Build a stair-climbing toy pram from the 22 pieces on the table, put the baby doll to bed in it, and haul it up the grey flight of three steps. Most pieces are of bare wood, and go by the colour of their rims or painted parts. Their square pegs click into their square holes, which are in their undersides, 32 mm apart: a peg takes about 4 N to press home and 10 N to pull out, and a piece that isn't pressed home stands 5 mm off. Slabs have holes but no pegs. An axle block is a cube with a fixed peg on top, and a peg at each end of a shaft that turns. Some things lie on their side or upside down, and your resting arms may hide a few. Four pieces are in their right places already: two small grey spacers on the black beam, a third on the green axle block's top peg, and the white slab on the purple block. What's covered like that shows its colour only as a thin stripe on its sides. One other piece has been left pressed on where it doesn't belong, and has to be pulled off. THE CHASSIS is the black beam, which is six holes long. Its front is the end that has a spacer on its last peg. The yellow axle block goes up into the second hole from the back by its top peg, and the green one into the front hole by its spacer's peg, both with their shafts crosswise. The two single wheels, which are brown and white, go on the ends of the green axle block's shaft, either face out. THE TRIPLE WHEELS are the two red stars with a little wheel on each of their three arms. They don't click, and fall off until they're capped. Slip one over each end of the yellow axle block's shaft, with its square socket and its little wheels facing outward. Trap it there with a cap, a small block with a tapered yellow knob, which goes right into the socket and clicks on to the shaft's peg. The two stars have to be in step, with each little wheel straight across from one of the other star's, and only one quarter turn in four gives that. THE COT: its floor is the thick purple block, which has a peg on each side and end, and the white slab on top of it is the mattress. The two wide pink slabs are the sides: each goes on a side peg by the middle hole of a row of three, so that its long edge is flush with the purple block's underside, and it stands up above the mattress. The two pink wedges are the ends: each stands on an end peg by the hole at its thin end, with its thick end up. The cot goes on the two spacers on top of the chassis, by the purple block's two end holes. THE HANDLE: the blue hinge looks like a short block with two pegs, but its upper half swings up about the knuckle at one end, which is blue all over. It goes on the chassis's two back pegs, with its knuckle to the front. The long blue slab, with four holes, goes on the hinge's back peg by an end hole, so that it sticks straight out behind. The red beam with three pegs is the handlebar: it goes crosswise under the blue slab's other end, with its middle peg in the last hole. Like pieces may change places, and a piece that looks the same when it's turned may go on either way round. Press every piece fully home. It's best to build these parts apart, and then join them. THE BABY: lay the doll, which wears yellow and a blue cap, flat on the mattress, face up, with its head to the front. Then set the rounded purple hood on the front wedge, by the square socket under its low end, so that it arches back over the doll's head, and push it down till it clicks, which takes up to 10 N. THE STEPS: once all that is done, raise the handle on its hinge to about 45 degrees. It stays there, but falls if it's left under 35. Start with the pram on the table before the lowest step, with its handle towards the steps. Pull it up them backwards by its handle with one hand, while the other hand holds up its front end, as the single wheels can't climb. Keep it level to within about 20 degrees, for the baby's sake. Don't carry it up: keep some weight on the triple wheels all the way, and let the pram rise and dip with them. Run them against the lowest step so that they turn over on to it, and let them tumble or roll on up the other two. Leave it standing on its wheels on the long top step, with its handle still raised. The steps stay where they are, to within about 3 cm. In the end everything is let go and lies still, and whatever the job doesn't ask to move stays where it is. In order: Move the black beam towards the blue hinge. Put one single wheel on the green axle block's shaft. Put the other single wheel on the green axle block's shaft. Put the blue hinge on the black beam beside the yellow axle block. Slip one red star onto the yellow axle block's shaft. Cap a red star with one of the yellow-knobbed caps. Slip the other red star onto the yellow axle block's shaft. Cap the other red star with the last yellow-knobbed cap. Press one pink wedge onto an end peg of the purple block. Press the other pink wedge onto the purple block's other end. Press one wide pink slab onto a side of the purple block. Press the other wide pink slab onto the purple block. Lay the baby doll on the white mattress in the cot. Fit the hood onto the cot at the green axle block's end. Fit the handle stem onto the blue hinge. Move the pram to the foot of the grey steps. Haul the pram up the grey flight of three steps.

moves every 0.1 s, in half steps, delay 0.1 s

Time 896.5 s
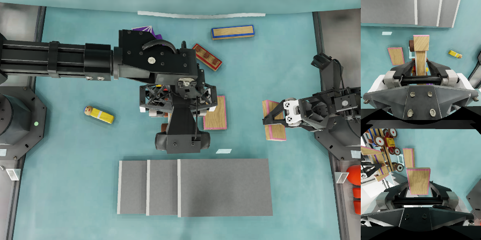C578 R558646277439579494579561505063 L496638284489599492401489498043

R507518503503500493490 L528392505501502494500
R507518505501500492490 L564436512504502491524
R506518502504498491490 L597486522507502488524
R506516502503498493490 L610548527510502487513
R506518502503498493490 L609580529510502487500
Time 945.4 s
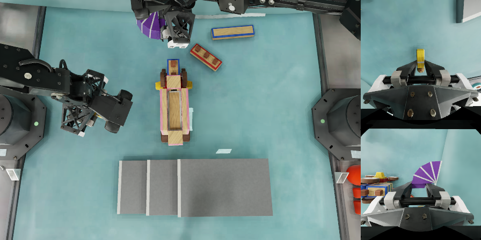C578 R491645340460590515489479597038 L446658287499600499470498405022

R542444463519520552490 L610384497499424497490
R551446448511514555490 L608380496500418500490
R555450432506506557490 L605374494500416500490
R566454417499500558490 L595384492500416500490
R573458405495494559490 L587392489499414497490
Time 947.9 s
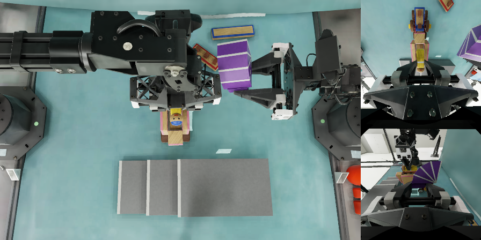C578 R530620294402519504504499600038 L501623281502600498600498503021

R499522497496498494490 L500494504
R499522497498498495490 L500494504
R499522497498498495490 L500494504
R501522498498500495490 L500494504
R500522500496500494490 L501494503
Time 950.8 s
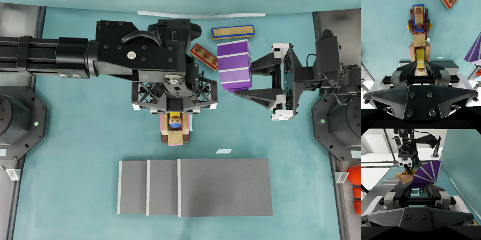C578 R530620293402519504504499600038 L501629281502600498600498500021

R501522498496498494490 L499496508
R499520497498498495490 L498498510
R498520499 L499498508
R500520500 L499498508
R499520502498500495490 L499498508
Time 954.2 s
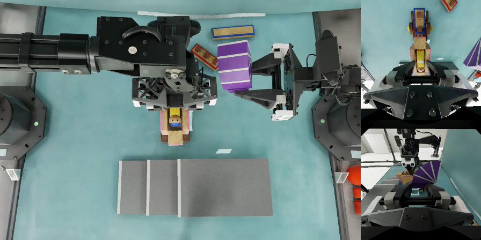C578 R530620293402519503503499600038 L501629283501600498600499501036

R499522502498500495490
R499520502498500495490
R499520502496500494490
R501522503496502494490
R500522504498502495490
R499522502498500495490
R500522500498500495490
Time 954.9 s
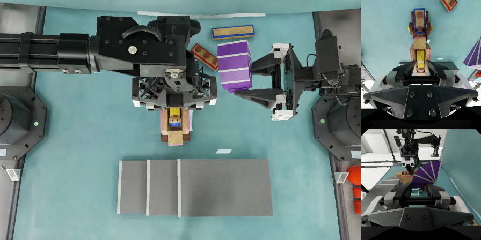C578 R530620293402519504504499600038 L501629283501600498600499501036

R500522500498500495490
R499522497498498495490
R500522500498498495490
R498522499496498494490
R500522500496500494490
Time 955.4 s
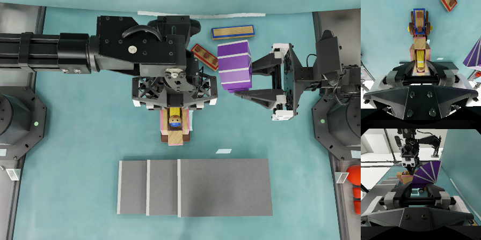C578 R530620293402519503503498600038 L501629283501600498600499501036

R501524503496500494490
R498522504496502494490
R499522502497500492490 L500476500
R501524503497500492490 L499452502
R499522502498500495490 L507438503502524496500
R499518502 L517430505501548492500
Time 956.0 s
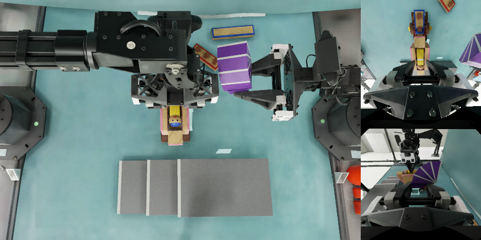C578 R530620293402520503503499600038 L501623283502600498600498496036

R498518504 L525438508503570488500
R499520502498500495490 L528454512503580488500
R499520502 L528468510505584489531
R499522502498500495490 L529470513507584488531
R499522502498500495490 L528470510508584486518
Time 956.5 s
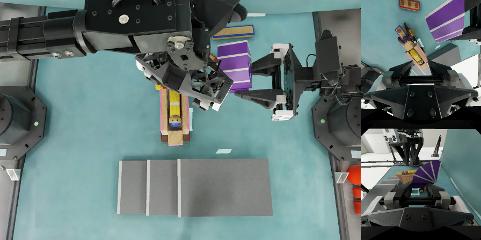C578 R530620293402519503503499600038 L505612284509600497581491442056

R499522502498500495490 L528470510510584487500
R499522502496500494490 L528472512512584488500
R500524500496500494490 L528474512512584488500
R499522502498500495490 L527478509514584487500
R499524502497500492490 L526482511516582487500
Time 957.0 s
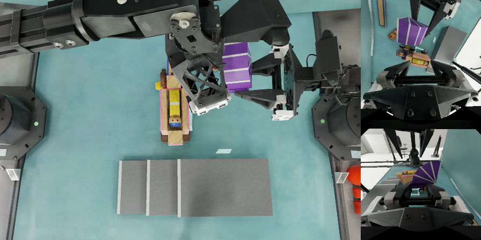C578 R530620293402519503503499600038 L510604286518598496516493402066

R500522500499500493490 L528486512517582486500
R499522502498500495490 L528488510519582486500
R499520502 L528494512521582487500
R500520500 L529494508521582485500
R499522502498500495490 L528498512523582486500
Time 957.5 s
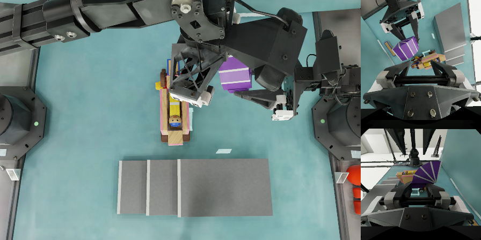C578 R530620293402519503503499600038 L513602289525597497456509411066

R499522502498500495490 L528498512525580487500
R499522502496500494490 L528498512528580486500
R499524502496500494490 L528500510528578486500
R501522503496500494490 L524502510526572489500
R501524503497500492490 L520502509525564491500
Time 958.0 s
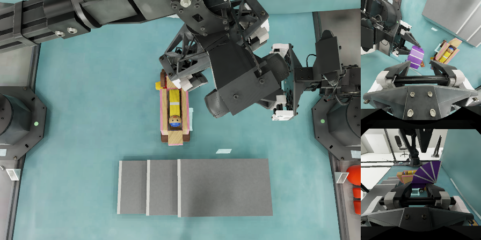C578 R530620293402519503503499600038 L519600294534594499413531461066

R499522502496502494490 L517506507520554493500
R499522502498502495490 L517506505518546494500
R499520502 L514518502510528496500
R499522497498498495490 L518532499505514498500
R501522498496498494490 L510528496
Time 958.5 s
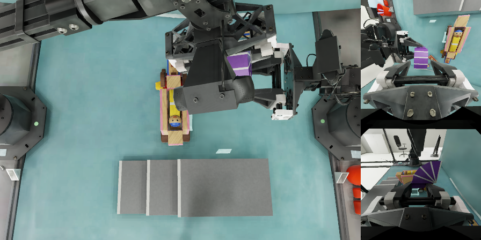C578 R530620293402519504504499600038 L523601297539592501408539501066

R500522500498498495490 L506520496
R500522500498500495490 L502516496
R499522502496500494490 L502516496
R499522502496500494490 L500512496
R499524502497500492490 L501512494
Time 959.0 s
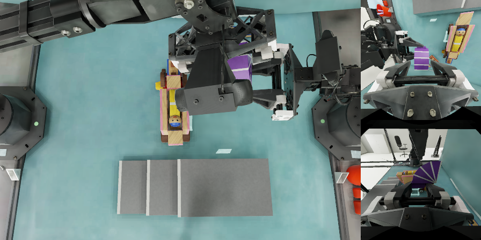C578 R530620293402519503503499600038 L524602297540592501408540502066

R499524502496500494490 L502514496
R499522502496500494490 L502512496
R499520502498500495490 L502514496
R501522503496500494490 L501512494
R501522503496502494490 L502510496
R498520504496502494490 L501510494
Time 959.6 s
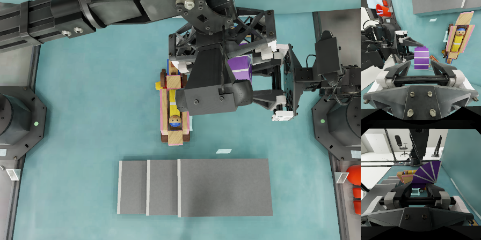C578 R530620293402519503503499600038 L524602297539592501408539502066

R500522504496502494490 L501510494
R500520500 L502510496
R500520500 L502508496
R498518499 L501506494
R498518499 L501508494
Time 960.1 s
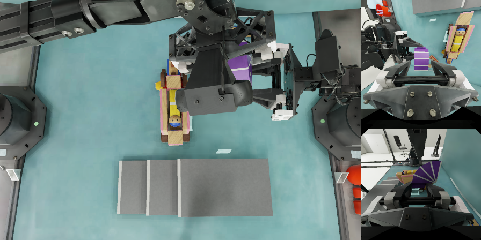C578 R530620293402520504504500600038 L524602297539592501408539502066

R500520500 L500506496
R500522500 L502508494
R500522500 L501508498
R498520499 L502508496
R500522500 L502506496
R498518499 L502508496
R498518499 L501506494
R498518499 L501508494
R498520499 L501506494
R500520500 L503514497497504501500
R500516500 L507522499496506500500
R499514497 L508530501496506500500
R500514500 L507534503494506499500
R500514500 L510538496496504500500
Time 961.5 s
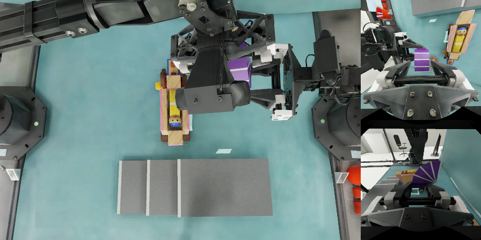C578 R530621293402520504504500600038 L525605297540592498408540505066

R500514500 L514540493
R501516498 L515542491
R499514497 L515542491
R501514498 L513538490
R501514498 L511532489
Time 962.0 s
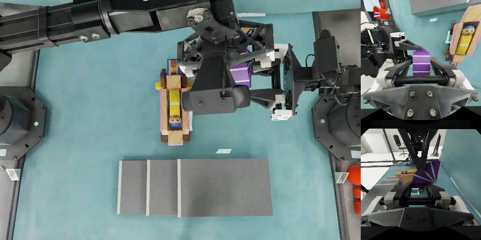C578 R530621293402520504504500600038 L527612298540592498408540505066

R501516498 L509528489
R501516498 L509528489
R500514500 L507520488
R499514497 L505514489
R501516498 L502510490
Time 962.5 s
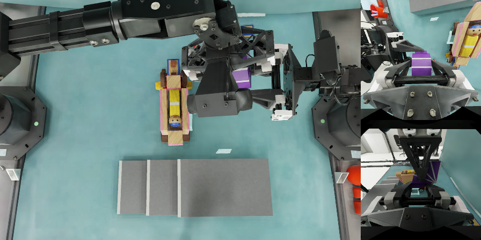C578 R530621293402520504504500600038 L529616298540592498408540505066

R500514500 L500506489
R499514497 L501506487
R500514500 L500506489
R500514500 L501506487
R500516500 L501506487
R500516500 L501506487
R500516500 L500506489
R500516500 L500506489
R500514500 L500506489
R500514500 L500506489
R500514500 L498504484496504500500
R500514500 L497502481496504498500
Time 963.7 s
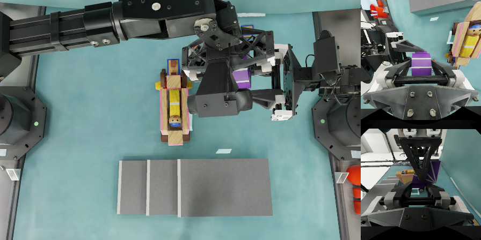C578 R530621293402520504504500600038 L529616298539592497408540505066

R501516498 L498498484
R500514500 L498492488
R500514500 L499488493499502497460
R500514500 L498486495499500497460
R500514500 L498486495498500499460
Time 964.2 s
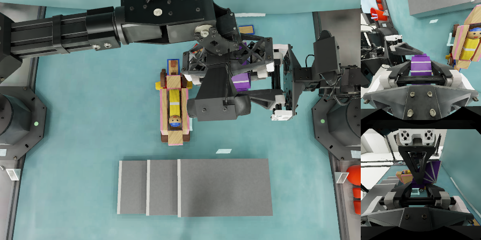C578 R530621293402520504504500600038 L529618296540592496409540506056

R500514500 L496486494498500499460
R500514500 L496486494498500499460
R499516502 L495486496
R500514500 L495486496
R500514500 L497484497
R499516502 L496486494
R499516502 L497486492
R499516502 L496484494
R499514502 L497484497
R500514500 L497486497
R501512503 L498486495
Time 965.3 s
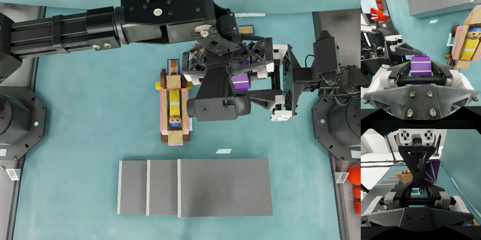C578 R530621293402520503504500600038 L529618296540592496408540506056

R501512503 L498484495
R502512501 L496486494
R501514503 L497486497
R501514503 L497486497
R501516503 L497486497
R501514503 L497488497
R502514501 L497486497
R501514503 L497486497
R502514501500500496516 L497486497
R501514503500500496516 L497488497
R501514503500500496514 L497486497
R501514503 L501486498
R501514503 L501488498
R501512503 L502486501
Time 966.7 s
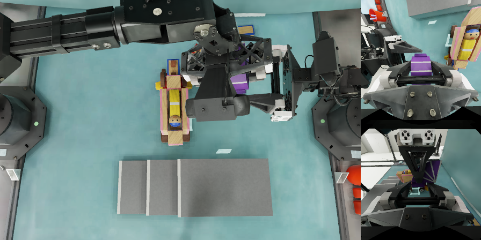C578 R530621293402520503503500600052 L528618296538592495408539506056

R501512503 L503488499
R503512503 L503488499
R501512503 L503490499
R501512503 L503488499
R500512504 L503488499
R501512503 L503490499
R501510503 L503492499
R501510503 L503494499
R501512503 L502494501
